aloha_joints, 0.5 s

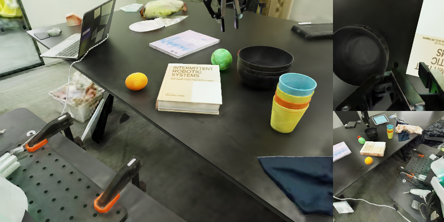R joints 5 30 -5 -103 -10 141 -33, 686 -11 207, 13 -13 -98, -64 74 -18, 35. Camera 54 -310 410, 61 53 -60, 64 -77 -3
[0.094, 0.527, -0.085, -1.806, -0.168, 2.465, -0.569, 0.39]

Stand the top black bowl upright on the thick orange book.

[0.081, 0.680, -0.093, -1.653, -0.197, 2.485, -0.624, 0.40]
